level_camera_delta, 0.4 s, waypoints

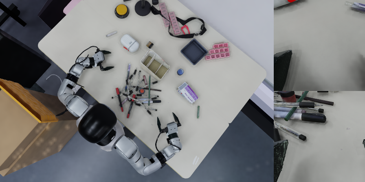R 146 1280 0, -28 35 89, 96 5 28, 82. L -161 1312 322, 87 46 18, 22 -3 -97, 82. Camera 1328, -1 99 11, 100 1 0

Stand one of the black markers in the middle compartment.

L510472471503521512445
